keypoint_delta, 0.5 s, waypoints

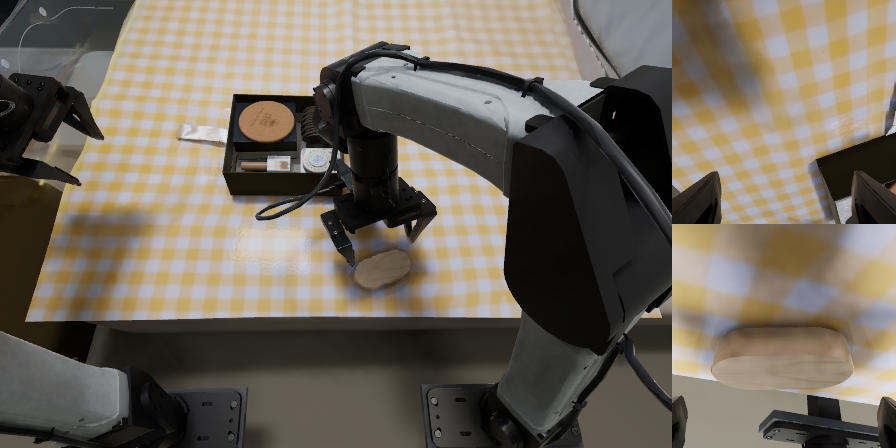R 67 481 181, 14 91 -39, 93 2 38, 97. L -330 375 264, 16 98 8, 25 -12 96, 66. Camera 551, 0 91 41, 100 0 0

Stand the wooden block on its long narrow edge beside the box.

R505555490499486477508491479 L500500500501499504499500496
